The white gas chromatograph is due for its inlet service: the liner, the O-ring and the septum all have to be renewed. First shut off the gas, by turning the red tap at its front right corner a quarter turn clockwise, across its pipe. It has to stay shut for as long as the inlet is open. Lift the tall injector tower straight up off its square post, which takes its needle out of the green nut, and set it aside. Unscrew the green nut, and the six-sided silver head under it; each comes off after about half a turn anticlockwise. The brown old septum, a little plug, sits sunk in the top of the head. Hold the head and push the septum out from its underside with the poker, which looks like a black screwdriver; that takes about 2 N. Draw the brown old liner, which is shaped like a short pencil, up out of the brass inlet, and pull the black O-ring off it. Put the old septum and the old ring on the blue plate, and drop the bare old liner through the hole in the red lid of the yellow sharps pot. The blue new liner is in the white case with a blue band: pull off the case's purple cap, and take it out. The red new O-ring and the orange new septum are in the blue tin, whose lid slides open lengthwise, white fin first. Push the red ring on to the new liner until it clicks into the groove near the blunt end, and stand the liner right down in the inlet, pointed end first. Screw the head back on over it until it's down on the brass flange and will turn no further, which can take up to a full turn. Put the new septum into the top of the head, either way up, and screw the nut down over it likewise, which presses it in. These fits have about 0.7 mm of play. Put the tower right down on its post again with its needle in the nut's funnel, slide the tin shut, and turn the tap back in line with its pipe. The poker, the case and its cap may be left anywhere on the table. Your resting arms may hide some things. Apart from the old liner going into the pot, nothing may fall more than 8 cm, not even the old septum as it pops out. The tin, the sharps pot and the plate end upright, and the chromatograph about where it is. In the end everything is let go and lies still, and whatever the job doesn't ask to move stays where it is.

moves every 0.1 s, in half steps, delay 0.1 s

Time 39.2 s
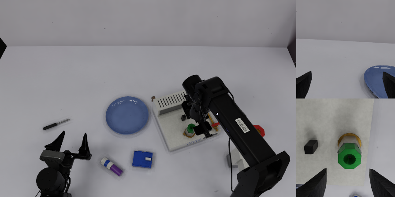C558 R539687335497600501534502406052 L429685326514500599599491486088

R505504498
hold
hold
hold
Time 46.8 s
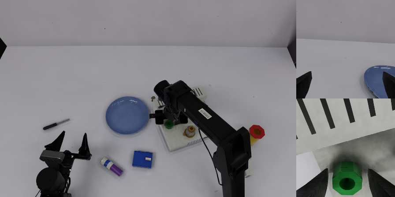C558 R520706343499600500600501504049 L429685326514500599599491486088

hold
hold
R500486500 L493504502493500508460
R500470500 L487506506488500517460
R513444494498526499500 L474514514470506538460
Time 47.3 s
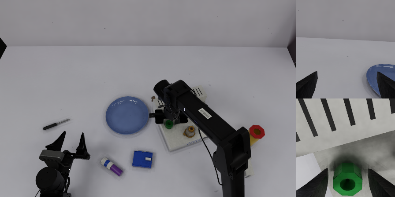C558 R520704344499600501600501504049 L428685327512503599599493488065

R523428487498554499500 L464518519458510555477
R538434481496586499500 L457524521449520563489
R547444480497606501500 L452532522443526563500
R551462479497616501500 L446536522439538555500
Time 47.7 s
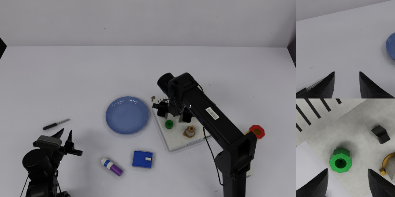C558 R523693343499600500594501467049 L419689331511536593596520481033

R549472479497618501500 L444536523438546546500
R546488476497618501500 L442540522441558531500
R544496475497618501500 L438542521443564519500
R541510478499614502500 L433542522454570497500
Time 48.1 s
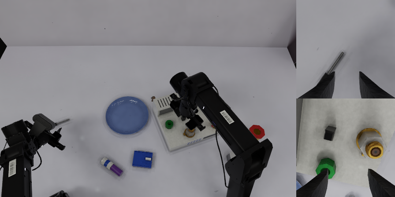C558 R533689339499600500548500412049 L405695337519573566580528446033

R541518480500610500500 L433540522465574480500
R531520483500582500500 L435536522484566459500
R523516489502556501500 L442532520500558445500
R513506494502528501500 L464518513508538452500
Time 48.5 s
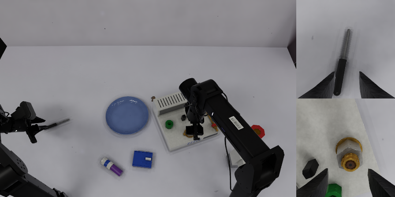C558 R539693335499600500490500400049 L388704343550579537553506416033

R507498498502512501500 L487506506510524463500
R503496497 L503492503508512477500
R504496495 L508494501503504486500
R504496495 L510494497499500491500
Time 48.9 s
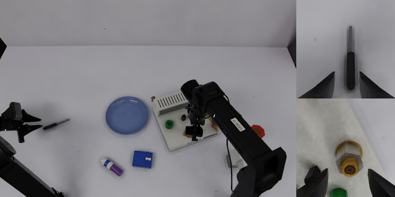C558 R540694335499600501482501402049 L383706345567567532541502409033

R504496495 L509496499499500491500
R503498497 L509496499499500491500
R503498497 L509498499499498491500
R503500497 L507500498498498495500
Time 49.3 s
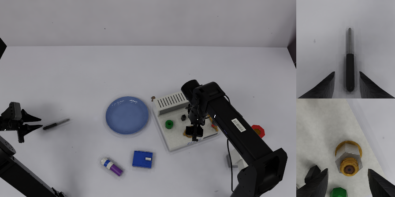C558 R540694335499600501482501402049 L383706345568565532541502409033

L504500499
hold
hold
hold
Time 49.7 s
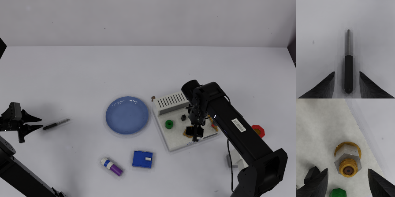C558 R540694335499600501482501402049 L384706345569565532542501409033

hold
R500506500500486500500 L506512500
R500512500500472500500 L510526501
R499528504500458500500 L513542505
R498540506502450501500 L516548510501502503500
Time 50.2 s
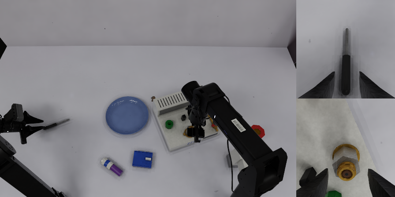C558 R541695334500600500492500400049 L385709345570564532542499409033

R496540507502466501500 L513544511
R495534509504484501500 L509538511
R495520509504494501473 L502522507504500501473
R496508507502496501473 L499508504504500501473
